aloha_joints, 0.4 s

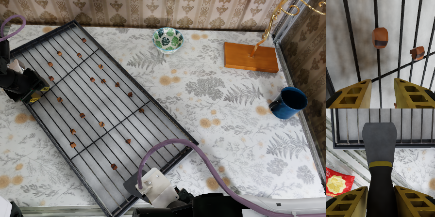R joints 88 75 59 -61 16 47, 46 -51 144, 28 21 -94, 65 -76 2, 31. L joints 7 112 77 -40 17 -31, 414 331 49, 29 -24 -93, 59 -72 37, 25. Camera -11 -5 727, 47 -8 -88, -3 -100 7
[0.124, 1.955, 1.336, -0.690, 0.292, -0.548, 0.27, 1.543, 1.306, 1.031, -1.073, 0.280, 0.826, 0.33]

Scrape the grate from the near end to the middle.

[0.120, 1.967, 1.318, -0.742, 0.296, -0.545, 0.28, 1.335, 1.530, 1.230, -1.009, 0.162, 0.582, 0.00]
